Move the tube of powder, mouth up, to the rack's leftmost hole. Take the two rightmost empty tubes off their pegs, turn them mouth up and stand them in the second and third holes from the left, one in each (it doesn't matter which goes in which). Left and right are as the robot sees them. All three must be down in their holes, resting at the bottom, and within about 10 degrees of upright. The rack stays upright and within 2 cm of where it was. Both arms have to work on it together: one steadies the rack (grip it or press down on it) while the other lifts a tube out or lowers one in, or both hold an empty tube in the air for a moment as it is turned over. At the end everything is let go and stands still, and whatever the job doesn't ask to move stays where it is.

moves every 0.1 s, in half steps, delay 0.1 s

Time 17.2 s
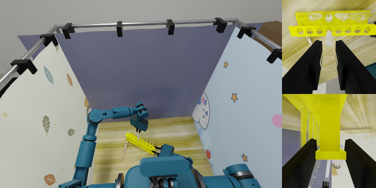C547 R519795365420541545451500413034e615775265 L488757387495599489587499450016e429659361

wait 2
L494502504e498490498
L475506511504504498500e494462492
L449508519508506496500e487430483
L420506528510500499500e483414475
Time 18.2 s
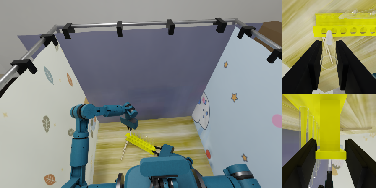C547 R519795365420541545451500413034e615775265 L466758395499600499588500452016e425638354

L496498502
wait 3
L498502500
L496504500
L498504500
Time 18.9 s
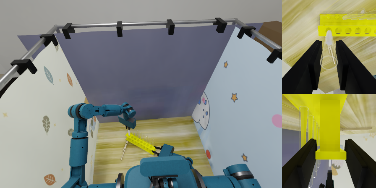C547 R519795365420541545451500413034e615775265 L466758395499600499588500452016e425636353

L498506500
L498504500
L498504500
L500504500
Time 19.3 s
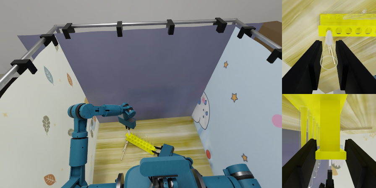C547 R519795365420541545451500413034e615775265 L465758395500600499588500452016e425636354

L500504500
L500506500
L498504500
L498504500
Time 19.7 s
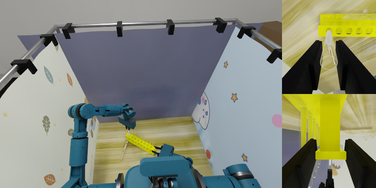C547 R519795365420541545451500413034e615775265 L465759395500600499588500452016e425637354

L500504500
L500504500
L500506500
L500504498
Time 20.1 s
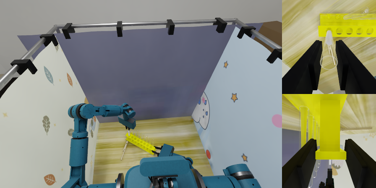C547 R519795365420541545451500413034e615775265 L465760395500600499588500452016e425637354

hold
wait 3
L500504502
L502506504
L502508502
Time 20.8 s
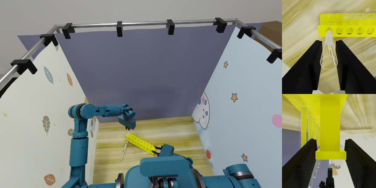C547 R519795365420541545451500413034e615775265 L465761395500600499588500452016e425638354

L500508500
L500508500
L500508500
L500510500
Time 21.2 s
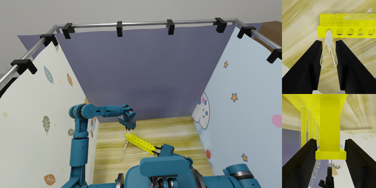C547 R519795365420541545451500413034e615775265 L465762395500600499588500452016e425639355

L500510500
R500500500500500500514 L500514500
R500500500500500500511 L500520500
R500496500 L500526500
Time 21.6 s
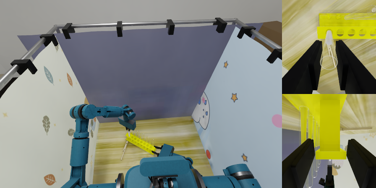C547 R519795365420541545451500413046e615775265 L465766396500600499588500452016e426641356

R500490500 L500528500
R500490500502502500500 L498520498
R502484504508506506500 L498518498
R502476504509510512500 L500520500
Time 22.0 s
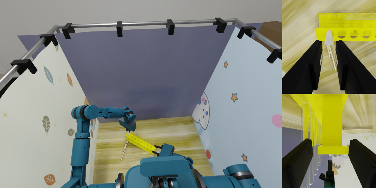C547 R519792366421538548449502414045e615775263 L465770396500600499588500452016e427644357

R502476502509512514500 L500522500
R504476506509510514500 L500520500
R507480510509510512500 L500518500
R509480512509512510500 L500518500
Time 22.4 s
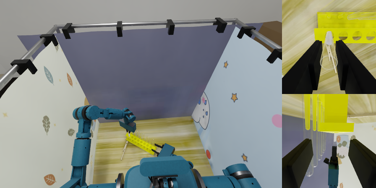C547 R519785367422524557442502419045e614774257 L465775396500600499588500452016e428647358

R507484510507510510500 L500514500
R509486512509510512493e518498497 L500516500
R511486517513512515493 L500522500
R511488517511512515500 L500520498
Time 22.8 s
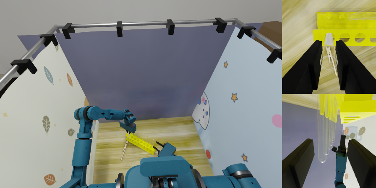C547 R522781371426511566434502425040e616773256 L465779396500600499588500452016e429649359

R501498518509510512500 L500514498
R495500524511512513500 L500510500e492514506
R497500518508508508500 L500506500e490512505
R489500513 L502504500500500500514
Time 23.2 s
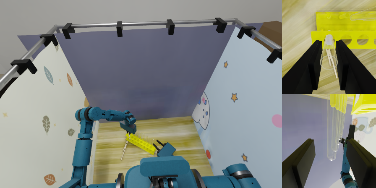C547 R522781375430500572428501430039e618774258 L466781396500600500587500452016e429651360

R481500517 L500502498500500500508
R485500515
R489498513
R487500513
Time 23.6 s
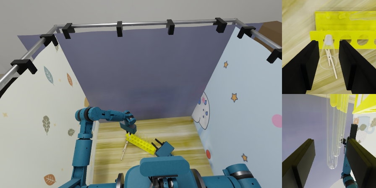C547 R519781378430500571429501430039e616774261 L466781396500600499587500451024e428652360

R494500508500500500470 L500492500
R498498502500500500470 L500484500
R500500500500500500483 L500478500
R500500500500500498495 L500474500
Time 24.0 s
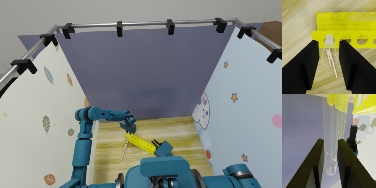C547 R518781379430500571429500430015e614775262 L465779396499600500587500451024e428650359

R500500500500500498495 L500476502
R500496500500500500495 L502476500
R500490500500500500505 L502472500500504500500
R500490500 L500474500
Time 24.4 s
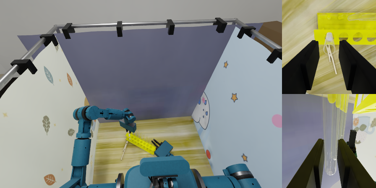C547 R518780379430500571429501430015e613775262 L466773396499600500587500451024e427647358

R500484500 L504476498500514500520
R500474500 L508476496500524500520
R500474500 L508476496500524498509
R500474500 L510476495500524498500
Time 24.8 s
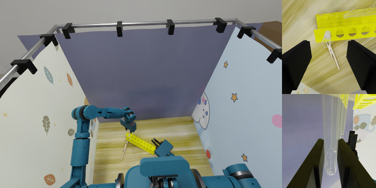C547 R518776379430500571429500430015e610774260 L467768395500600499579500439044e425644357

R500474500 L512476493500522500500
R500474500 L512478491500522500500
R500484500 L510486495500516500500
R502484500 L510484495500516500500
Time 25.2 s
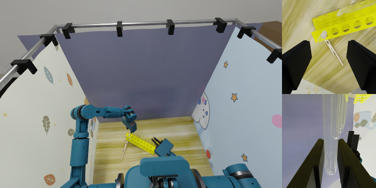C547 R517771379430500571429501430015e607774258 L469764393500600499569500427044e423642356

R502478500 L512480491500522500500
R500476502 L514478493500522500500
R500484502 L510484495500516500500
R500484500 L510484493500516498500
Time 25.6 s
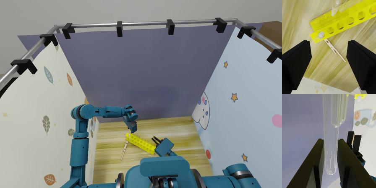C547 R517767379430500571429501430015e604773256 L472760392499600499557500418044e423641356

R502478500 L512480493500522500500
R502476500 L512478493500522500500
R500484500e500500502 L510484495500516498500
R500490500498500502500e506502504 L510484495502516500500
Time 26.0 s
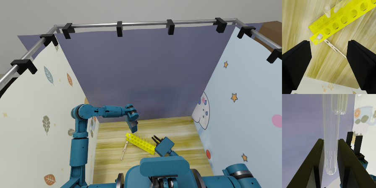C547 R518762379430500572428500430015e601773256 L474756391500600499544499410044e422640355

R502492500 L512480491502520500500
R502490502498500504500 L514478491500524500500
R500494500 L510484495500516500500
R502498500483500515500 L510484495500514500500
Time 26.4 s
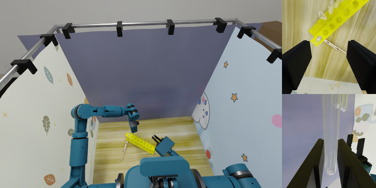C547 R518761379430500571429498430015e601773256 L476751389500600500531500405044e422638354

R502500500471500529500 L512480491500522500500
R502498502468502530500 L514478491500524498500
R502500502477502521500 L510484495500516500500
R500500500473500529500e500500500 L510484495500516500500
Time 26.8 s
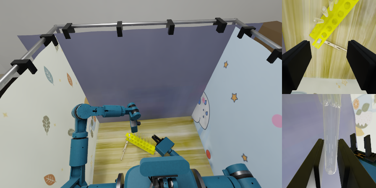C547 R517760379430500572432470433015e597772254 L479748387500600500517500401044e422637354

R500500500460500542500e498500498 L512478493500522500500
R502500500458500544500 L514476493500522500500
R502500500470500531500 L510484495500514500500
R502500500471500529500 L510486495500516500500
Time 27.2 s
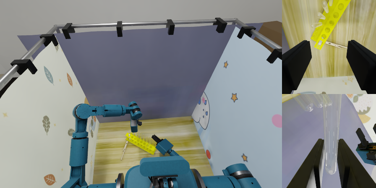C547 R518760379430500571447434447015e594771253 L481743386499600500502500400044e422637353

R502500500458500542500 L512480493500522500500
R502500502456502546500e486496495 L514478491500522498500
R502500502470502531500e510502503 L510484495500516498500
R500500498458500542500 L512486495500522500500
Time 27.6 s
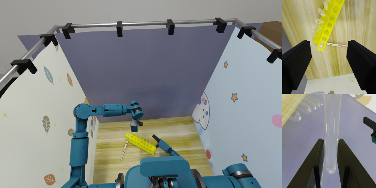C547 R518760379430499572471409471015e588770252 L484739384500600499487499401044e422636353

R500500498432500569500 L516482491500534500500
R504500502426500574500e454484490 L512490491500538500500
R500498502428500574500e488496499 L508498496500538500500
R500500500428500572500 L504500498500528498500
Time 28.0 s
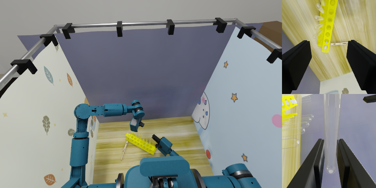C547 R517760379430499571526406525014e582768250 L486737383499600500460500408044e422637353

R502502500428500572500 L502500498500518498500
R494500498449500551500e506502500 L500502498500510500500
R482502493469498528500e508504502
R478502495477496517500
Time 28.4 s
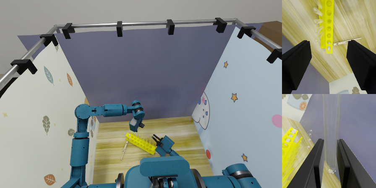C547 R516760379430500571558442557014e582768250 L487737383500600500452500412044e422638354

R474502497481494513500
R474500497483496513500e503504512
R480500497490496509500e513506511
R478502497490494507500
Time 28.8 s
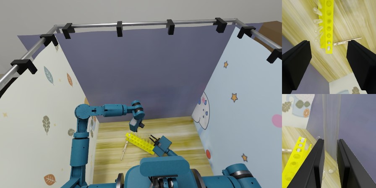C547 R511761378427502569561455566014e581768252 L487737383500600500452500412044e422638354

R476502499485496511500
R474500499483496513500e505506514
R478502497486494509500e517510517
R476502497490494509500
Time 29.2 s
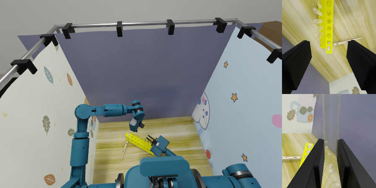C547 R506760378424502565562469573014e581769255 L487737383500600500452500412044e422638354

R476502499485496511500
R474500499485494511500
R478500499487496511500e525512523
R480500501487496511500e535516528
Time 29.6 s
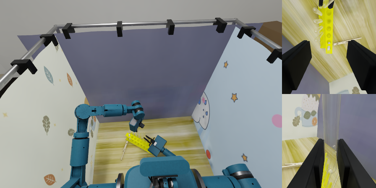C547 R500760378422501563562484577014e581769258 L487737383500600500452500412044e422638354

R472500499487492513500
R474500503485494513500
R482500503490496509500
R486500507496496504500e530514534
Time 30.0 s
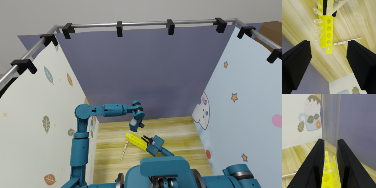C547 R495760377419500559559496581014e585772264 L487737383500600500452500412044e422638354

R486502509498494502500e540516544
R486502507498494500500
R486500507498496500500
R488500507e526508533
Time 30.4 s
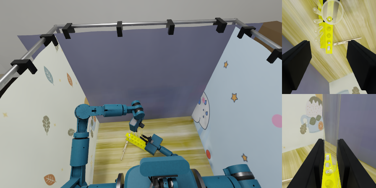C547 R492761380417500556556499583014e589774270 L487737383500600500452500412044e422638354

R494500504e535510530
R492502500502496498500
R490502503
R492500506500496500500
